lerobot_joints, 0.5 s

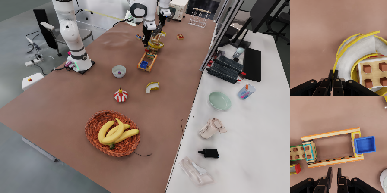R joints 47 7 -14 -121 4 127 34, 460 -214 202, 0 -1 -100, -4 -100 1, 14. L joints -37 18 -6 -111 2 128 -41, 464 123 175, 0 0 -100, -3 -100 0, 4. Camera 851 -1151 851, -20 55 -81, 90 43 7
{"right_j1.pos": 46.7, "right_j2.pos": 7.2, "right_j3.pos": -14.3, "right_j4.pos": -121.1, "right_j5.pos": 3.6, "right_j6.pos": 127.4, "right_j7.pos": 33.5, "right_grip.pos": 15, "left_j1.pos": -37.4, "left_j2.pos": 18.0, "left_j3.pos": -5.8, "left_j4.pos": -110.9, "left_j5.pos": 2.1, "left_j6.pos": 128.2, "left_j7.pos": -40.9, "left_grip.pos": 4}

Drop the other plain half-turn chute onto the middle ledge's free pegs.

{"right_j1.pos": 46.7, "right_j2.pos": 7.2, "right_j3.pos": -14.3, "right_j4.pos": -121.1, "right_j5.pos": 3.6, "right_j6.pos": 127.4, "right_j7.pos": 33.5, "right_grip.pos": 15, "left_j1.pos": -37.5, "left_j2.pos": 18.6, "left_j3.pos": -5.7, "left_j4.pos": -111.4, "left_j5.pos": 2.4, "left_j6.pos": 129.5, "left_j7.pos": -41.0, "left_grip.pos": 0}
